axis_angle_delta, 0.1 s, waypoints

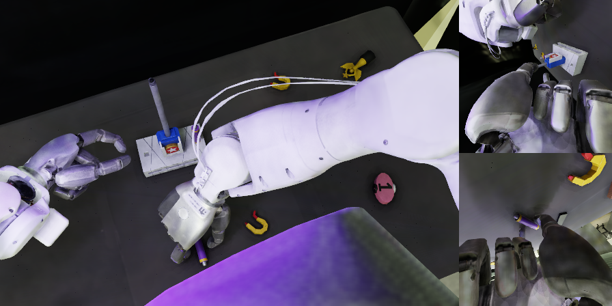R 328 33 12, -26 1 -97, -6 -100 1, 32, tips -31 -76 201, -26 -114 198, -14 -76 99, 6 -79 90, 22 -88 79. L 498 98 139, -18 -87 -45, 86 9 -50, 23, tips -44 80 195, -40 110 194, -18 73 100, 1 74 93, 22 80 85. Camera 187 29 789, 35 -14 -93, -37 -93 0

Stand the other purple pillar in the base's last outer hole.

right position: 0.0 0.1 0.0; rotation: 0.34 0.08 -0.94 0.5; gripper: 1.9; thumb: 0.1 -0.4 -0.2; index: 0.2 0.4 -0.2
left position: 0.0 0.0 0.0; rotation: -0.45 0.68 0.58 0.3; gripper: 2.5; thumb: 0.1 0.1 0.0; index: 0.0 -0.1 -0.1; ring: 0.0 0.0 0.0
